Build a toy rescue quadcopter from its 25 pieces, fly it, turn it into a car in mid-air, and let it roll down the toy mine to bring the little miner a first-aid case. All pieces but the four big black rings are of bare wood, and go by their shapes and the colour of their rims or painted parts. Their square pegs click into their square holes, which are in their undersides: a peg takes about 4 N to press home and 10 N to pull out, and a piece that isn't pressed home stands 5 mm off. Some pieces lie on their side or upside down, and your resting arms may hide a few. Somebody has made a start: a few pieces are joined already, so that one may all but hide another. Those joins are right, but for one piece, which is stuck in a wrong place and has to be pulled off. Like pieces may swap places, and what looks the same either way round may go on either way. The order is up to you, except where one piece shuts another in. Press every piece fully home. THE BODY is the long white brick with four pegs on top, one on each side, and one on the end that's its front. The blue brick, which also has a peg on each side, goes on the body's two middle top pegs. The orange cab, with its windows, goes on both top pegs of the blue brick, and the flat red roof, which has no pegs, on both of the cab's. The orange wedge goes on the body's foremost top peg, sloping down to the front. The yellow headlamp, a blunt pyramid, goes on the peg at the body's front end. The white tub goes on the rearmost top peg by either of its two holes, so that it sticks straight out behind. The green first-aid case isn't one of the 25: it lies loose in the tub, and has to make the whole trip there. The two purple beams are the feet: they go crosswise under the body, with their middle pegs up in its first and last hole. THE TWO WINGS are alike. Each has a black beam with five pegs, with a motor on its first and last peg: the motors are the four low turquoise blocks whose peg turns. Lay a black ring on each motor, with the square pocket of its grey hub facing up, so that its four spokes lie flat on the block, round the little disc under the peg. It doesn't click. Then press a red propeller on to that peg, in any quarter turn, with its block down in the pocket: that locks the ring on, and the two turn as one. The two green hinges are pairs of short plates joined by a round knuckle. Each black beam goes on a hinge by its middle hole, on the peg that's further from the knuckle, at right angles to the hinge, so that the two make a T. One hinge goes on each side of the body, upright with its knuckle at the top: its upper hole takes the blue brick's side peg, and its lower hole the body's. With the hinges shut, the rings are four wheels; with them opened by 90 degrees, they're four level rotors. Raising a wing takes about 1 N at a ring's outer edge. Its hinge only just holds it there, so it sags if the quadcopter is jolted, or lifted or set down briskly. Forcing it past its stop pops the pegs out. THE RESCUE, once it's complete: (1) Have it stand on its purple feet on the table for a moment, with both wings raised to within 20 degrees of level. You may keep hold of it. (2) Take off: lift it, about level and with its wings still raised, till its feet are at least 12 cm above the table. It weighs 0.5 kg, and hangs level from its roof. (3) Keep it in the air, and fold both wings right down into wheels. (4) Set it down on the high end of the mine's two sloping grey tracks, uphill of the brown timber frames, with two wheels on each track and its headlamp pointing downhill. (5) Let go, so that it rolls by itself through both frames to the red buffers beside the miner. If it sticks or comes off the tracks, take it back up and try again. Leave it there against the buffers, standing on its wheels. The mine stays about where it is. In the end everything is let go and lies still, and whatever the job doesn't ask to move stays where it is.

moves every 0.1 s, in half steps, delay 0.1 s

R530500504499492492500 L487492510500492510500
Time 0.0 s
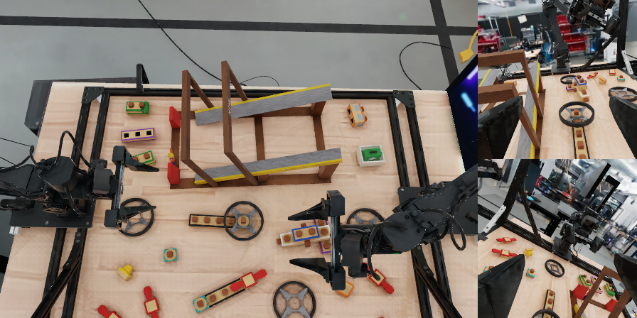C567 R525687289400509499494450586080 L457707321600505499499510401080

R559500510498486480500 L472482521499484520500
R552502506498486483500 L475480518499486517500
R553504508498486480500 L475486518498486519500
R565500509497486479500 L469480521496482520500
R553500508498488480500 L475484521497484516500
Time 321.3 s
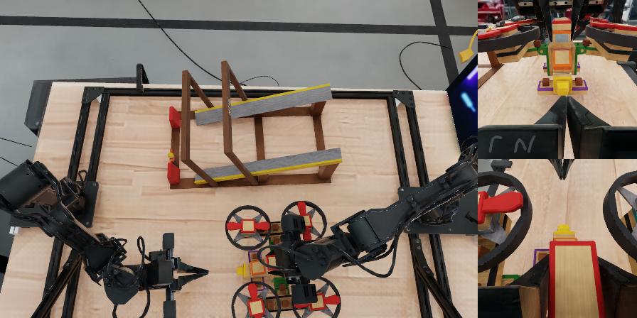C567 R518725282430572493490500600031 L485730279597520510510502401000

R502530501500500497490
R501532498
R501530498
R500520503
R502516501
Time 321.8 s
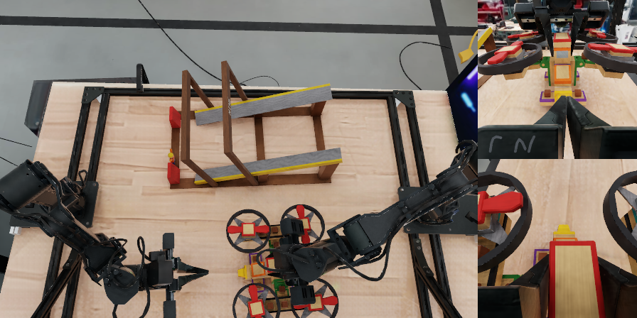C567 R519731282431572493490500599031 L485730279597520510510502401000

R500514500
R500516500
R500510500
R501510498
R501510498
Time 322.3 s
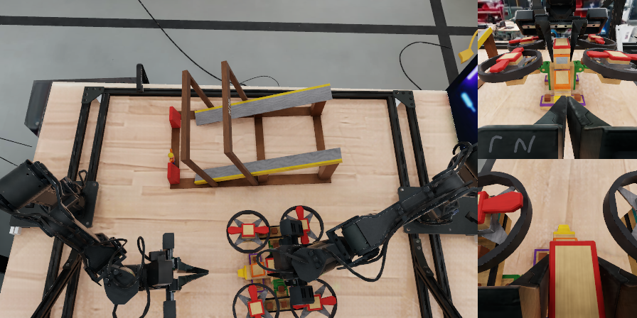C567 R519734282431572493490500599031 L485730279597520510510502401000

R502512501
R502514501
R502512501
R504514501
R504512501
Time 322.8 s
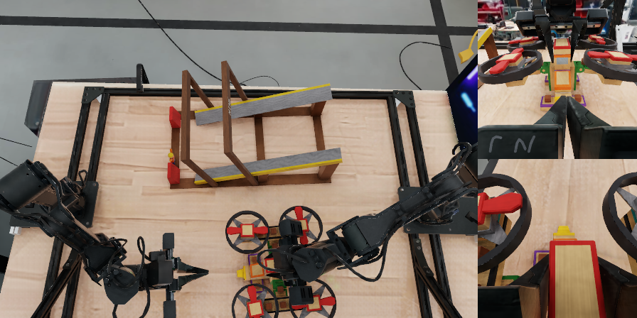C567 R518734282430571493490501600031 L485730279597520510510502401000

R504512501
R504512501
R504512501
R504512501
R504510501
R503510500
R504512501
R506512499
R504510501
R504510501
R504512501
R504512501
R504512501
R504512501
R504510501
R504508501 L499498502
R504508501
R503498500 L500494500
R504494501 L500490500
R504484501 L500488500
R502476501 L501484498497500500500
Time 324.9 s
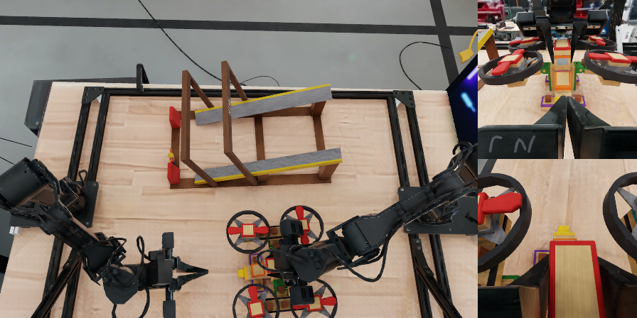C567 R519733283432573493490500599031 L485728279597520510510502401000

R498466499 L500482500
R498462499 L498480499
R501458498 L500476500
R499454502 L500476500
R500452500 L500476500
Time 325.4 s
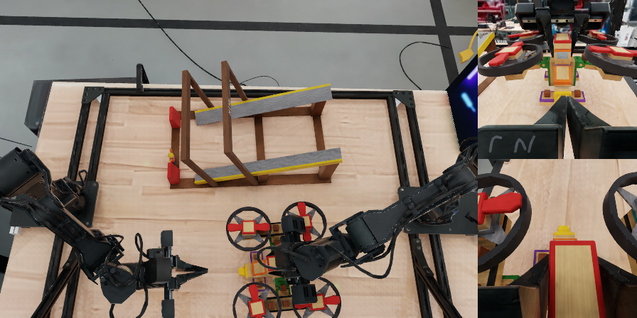C567 R519724282432573493490500599031 L485723279597520510510500401000

R498450499 L500476500
R500452500 L500472500
R500450500 L499474502
R500452500 L500474500
R499452502 L500476500
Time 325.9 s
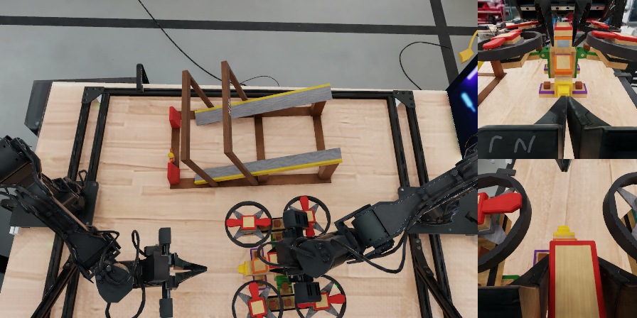C567 R519712282432573493490500599031 L485717279597520510510500401000

R498456499 L500474500
R499460502 L498478499499500502500
R501466498 L500480500
R500466500 L500484500
R500476500 L502486501
